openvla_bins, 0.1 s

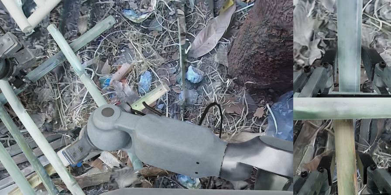R -194 148 1112, -39 28 88, -58 -81 0, 32. L -340 -51 1157, 15 14 98, 62 75 -20, 31. Camera 1183, 0 -25 -97

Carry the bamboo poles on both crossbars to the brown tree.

128 126 126 128 128 128 0 128 126 127 128 128 128 0
